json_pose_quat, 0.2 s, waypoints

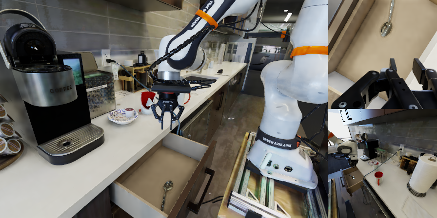R 362 174 265, -16 22 -96, 85 53 -2, 33. Camera 72 659 590, 49 -77 -40, -83 -56 6
{"arm": {"position": [0.362, 0.174, 0.265], "rotation": [0.124, -0.481, -0.866, -0.058], "gripper": 0.033}}

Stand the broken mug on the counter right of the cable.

{"arm": {"position": [0.400, 0.149, 0.290], "rotation": [0.136, -0.366, -0.919, -0.056]}}
